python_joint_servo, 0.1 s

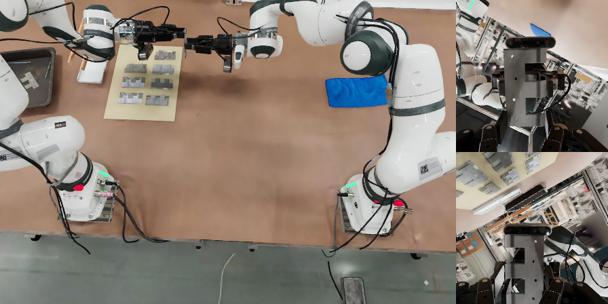R joints 24 52 25 -85 110 130 59, 502 175 213, -1 100 0, -88 -1 48, 57. L joints 21 28 -31 -124 -88 106 -59, 521 191 247, 2 -100 0, 88 1 -48, 51. Camera -285 1 1067, 37 0 -93, 4 -100 2
right.servo_j([0.425, 0.913, 0.428, -1.484, 1.914, 2.262, 1.033])
right.gripper.move(0.057)
left.servo_j([0.364, 0.493, -0.536, -2.161, -1.538, 1.849, -1.025])
left.gripper.move(0.051)

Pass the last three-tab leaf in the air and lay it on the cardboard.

right.servo_j([0.424, 0.914, 0.427, -1.484, 1.913, 2.262, 1.034])
right.gripper.move(0.063)
left.servo_j([0.366, 0.494, -0.538, -2.161, -1.544, 1.852, -1.024])
left.gripper.move(0.032)
